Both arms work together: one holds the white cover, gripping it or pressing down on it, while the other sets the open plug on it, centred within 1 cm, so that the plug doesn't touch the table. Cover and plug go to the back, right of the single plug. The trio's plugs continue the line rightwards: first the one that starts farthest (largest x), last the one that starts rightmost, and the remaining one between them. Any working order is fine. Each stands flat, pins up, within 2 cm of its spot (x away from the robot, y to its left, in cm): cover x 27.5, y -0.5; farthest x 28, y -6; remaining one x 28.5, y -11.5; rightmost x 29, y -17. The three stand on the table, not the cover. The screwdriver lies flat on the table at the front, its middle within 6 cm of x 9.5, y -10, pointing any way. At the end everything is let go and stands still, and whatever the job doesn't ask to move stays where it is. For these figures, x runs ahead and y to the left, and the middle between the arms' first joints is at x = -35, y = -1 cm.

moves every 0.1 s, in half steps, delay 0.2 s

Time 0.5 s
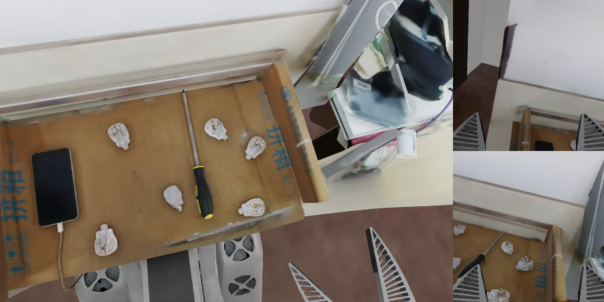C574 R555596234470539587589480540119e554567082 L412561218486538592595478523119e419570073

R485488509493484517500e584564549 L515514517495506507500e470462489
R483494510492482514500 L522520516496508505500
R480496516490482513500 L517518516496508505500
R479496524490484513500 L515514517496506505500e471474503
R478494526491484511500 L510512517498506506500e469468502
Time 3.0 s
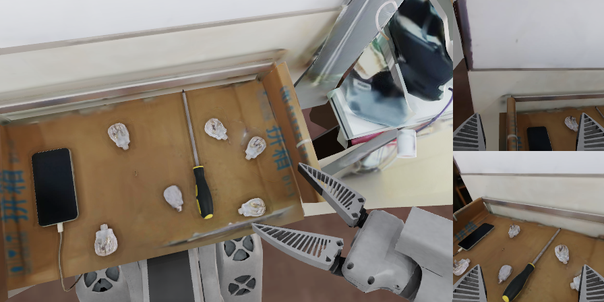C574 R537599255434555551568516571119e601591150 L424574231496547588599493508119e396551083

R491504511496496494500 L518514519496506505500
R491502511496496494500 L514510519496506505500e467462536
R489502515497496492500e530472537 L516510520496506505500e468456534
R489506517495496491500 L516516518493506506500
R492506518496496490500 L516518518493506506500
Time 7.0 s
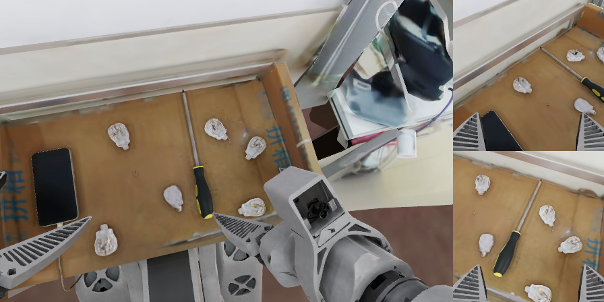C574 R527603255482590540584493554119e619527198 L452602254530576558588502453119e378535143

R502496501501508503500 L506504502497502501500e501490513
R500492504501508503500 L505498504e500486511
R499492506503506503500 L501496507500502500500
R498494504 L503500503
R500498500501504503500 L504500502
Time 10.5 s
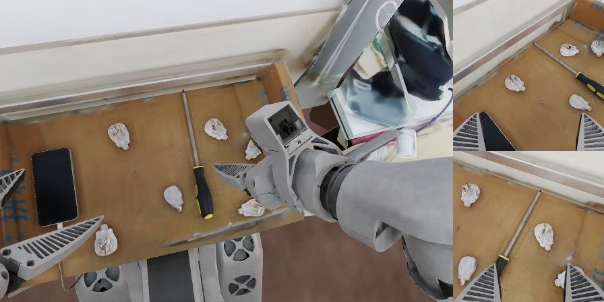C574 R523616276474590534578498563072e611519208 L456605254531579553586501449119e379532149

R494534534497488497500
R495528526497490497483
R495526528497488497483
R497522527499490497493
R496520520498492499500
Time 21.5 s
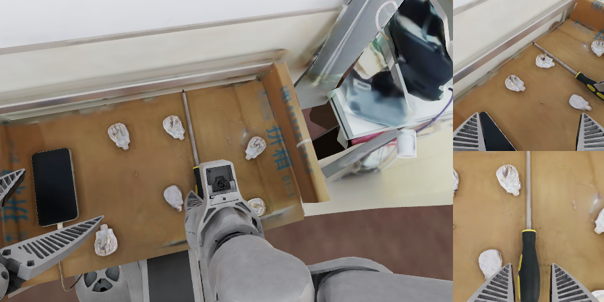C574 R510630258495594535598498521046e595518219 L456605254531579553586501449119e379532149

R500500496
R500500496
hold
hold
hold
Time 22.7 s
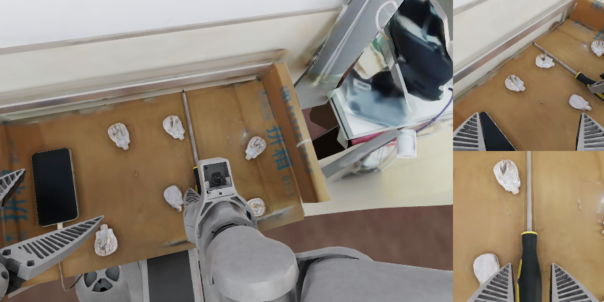C574 R510639260495594534598498520046e591517221 L456605254531579553586501449119e379532149

R500518504
R500512504e480482507
R498506504e480478507
R493494510
R498496506501500498493
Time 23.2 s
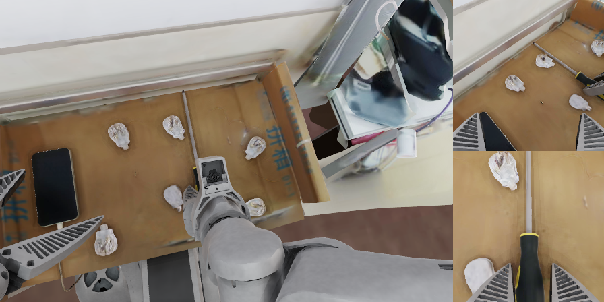C574 R510643261495594534598498521046e587516223 L456605254531579553586501449119e379532149

R501500503501500498493
R499498502500500500486
R499498502500500500486
R499498502500500500486
R499498502500500500486
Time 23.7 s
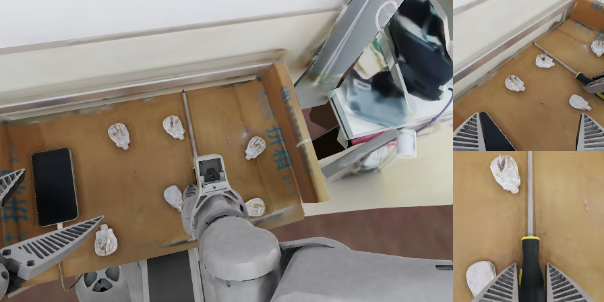C574 R510643261495594534598498520030e586515223 L456605254531579553586501449119e379532149

R499498502500500500493
R497498501500500500493
R503468484500500500493
R507438464
R504422460
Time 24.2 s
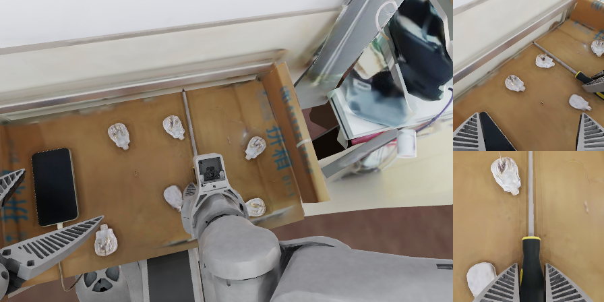C574 R510640260496594534598497521030e587513223 L456605254531579553586501449119e379532149

R504420465
R502450481
R499482497e500478496
Re496486500
hold
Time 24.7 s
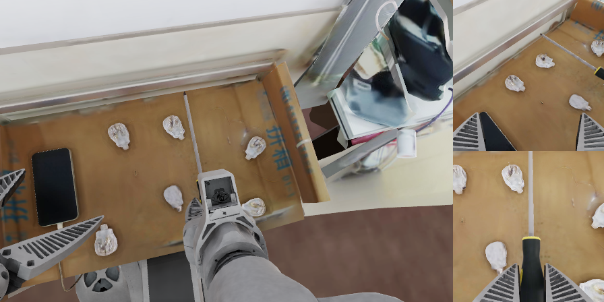C574 R511627253495594534598498521030e591505220 L456605254531579553586501449119e379532149

hold
hold
hold
hold
hold
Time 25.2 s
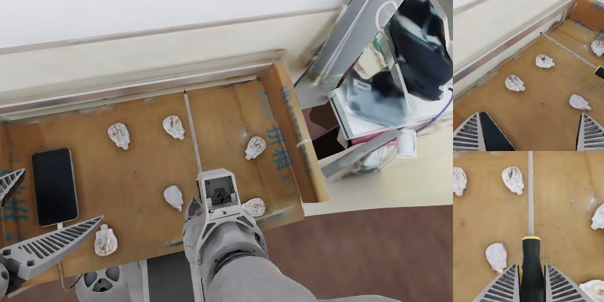C574 R511627253495594534598498520030e591503219 L456605254531579553586501449119e379532149

hold
R507502503500484500490
R512504507500468500490
R514500513500462500490
R514498513502462501490
R516498513503462499490e520480483
R516500513501462498490e517484485
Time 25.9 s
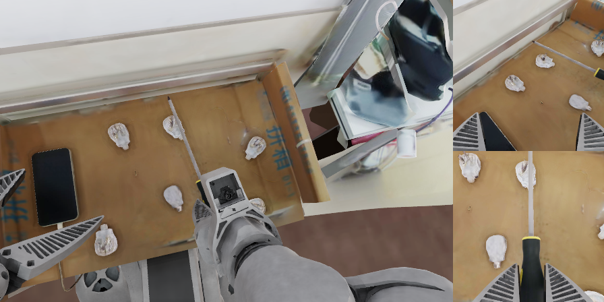C574 R513628253486594531590498544030e595501217 L456605254531579553586501449119e379532149

R516498513501462498490
R519502512500464500490
R519502512500464500490
R521502513501462498490
R521502511503462499490
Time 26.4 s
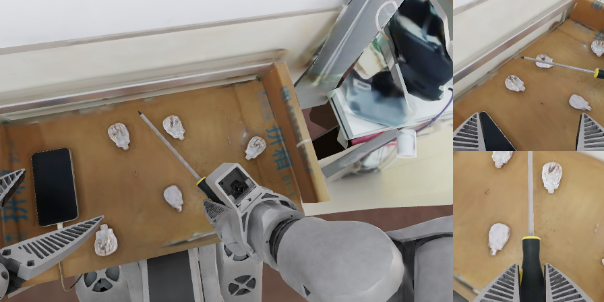C574 R516629255476594525569499572030e600498213 L456605254531579553586501449119e379532149

R521502511503464499490
R521502511501464498490
R521502513501464498490
R521504513501464498490e510514498
R518504514501464498490e510516498
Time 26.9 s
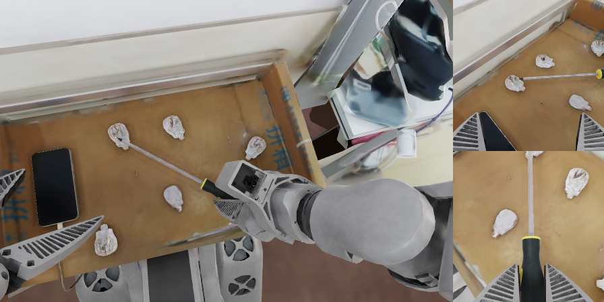C574 R521630257469594515540498592030e602498212 L456605254531579553586501449119e379532149

R519508510500464500490
R516506509500464500490
R516506509500464500490
R515506511502462501490
R517508511500462500490
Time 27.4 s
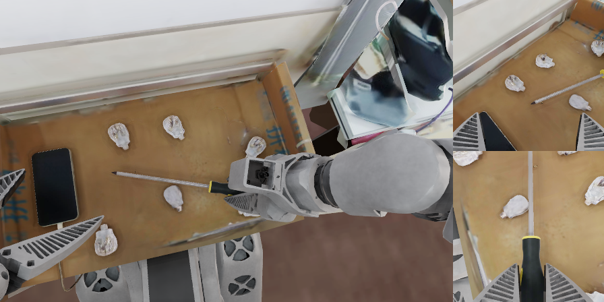C574 R525631259466594504507498600030e602500212 L456605254531579553586501449119e379532149

R516510509500464500490
R518512510501464498490e499532508
R518514508501462498490e498538510
R516516509500464500490
R515518506500464500490
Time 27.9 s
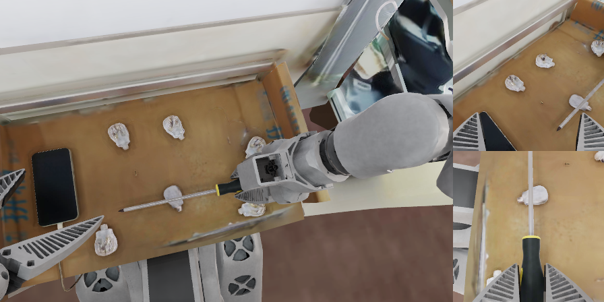C574 R529632262467594492472498596030e600505214 L456605254531579553586501449119e379532149

R510524507502470501490
R507528505500478500490
R506524502500484500490
R503520503500486500490
R504514502500490500490
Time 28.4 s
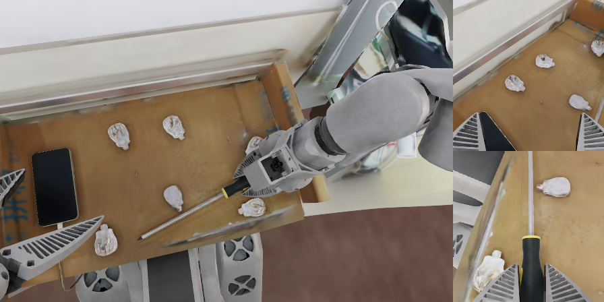C574 R532637263469594485451498587030e598512217 L456605254531579553586501449119e379532149

R501514503
R501512503
R499512502
R498510504
R498510506
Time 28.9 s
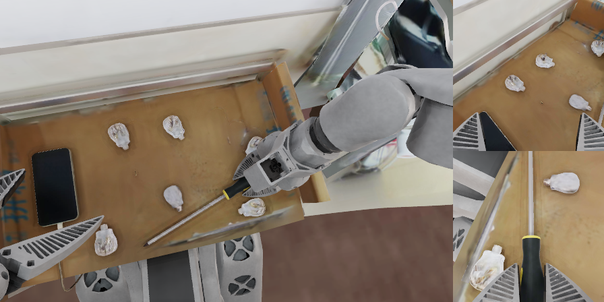C574 R532640263470594483447499585030e596515219 L456605254531579553586501449119e379532149

R498508506
R498506504502500501519
R499502506502500501519
R500502504502498501513
R500502504
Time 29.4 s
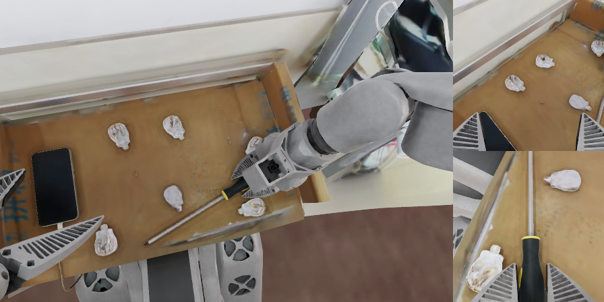C574 R532642263469594483448498585046e596516219 L456605254531579553586501449119e379532149

hold
hold
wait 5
R510468507
R521436513
R531426504500508500500
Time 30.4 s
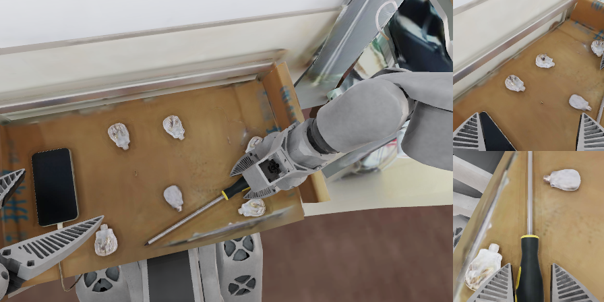C574 R533640264469594483447498585047e598514218 L456605254531579553586501449119e379532149

R536434491497514501500
R535462474497522501500
R529488467499524502500
R520498467499522502500e554502454
R510496482499514502500e537512468
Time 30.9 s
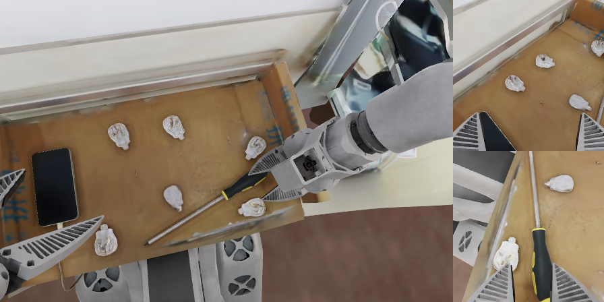C574 R541629260467593486457498590047e606507211 L456605254531579553586501449119e379532149

R513500484499512502500
R514500482500512500500
R516502483500512500500
R512500488500510500500
R511502489500508500500e520514478
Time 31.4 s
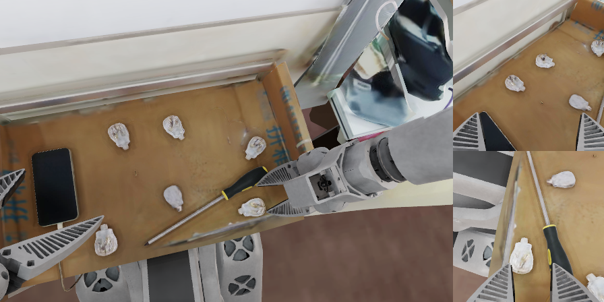C574 R543629255464593490468498595047e614508204 L456605254531579553586501449119e379532149

R508500491500506500500e519518480
R508502486497506501500
R508504486498506499500
R509502489498506499500
R508502491
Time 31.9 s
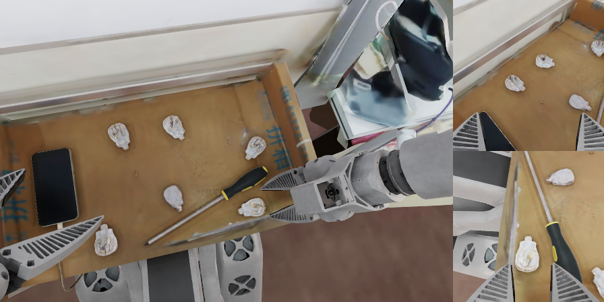C574 R545630253463593492473497596047e618510199 L456605254531579553586501449119e379532149

R506502496e509512489
R505502498e508512492
R503504493
R503502493
R502502494
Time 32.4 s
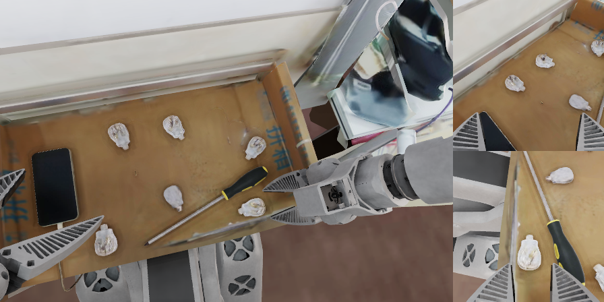C574 R546630252463593493474497597047e619512198 L456605254531579553586501449119e379532149

R503502497
hold
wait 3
R493520497
R484540496
R477546497500502500500
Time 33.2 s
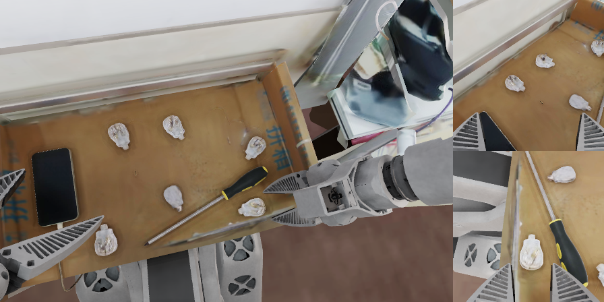C574 R546631251463593492474498597047e618512198 L456605254531579553586501449119e379532149

R476548494
R483538495
R486526496e498520506
R489512500e500516500
R499510497
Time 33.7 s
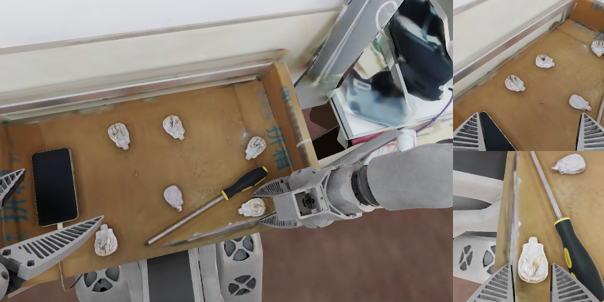C574 R541641251463593492475498597047e616516202 L456605254531579553586501449119e379532149

R497504501
R498500506
R498498506502502501495
R498498506502502501495
R496498505502500501493
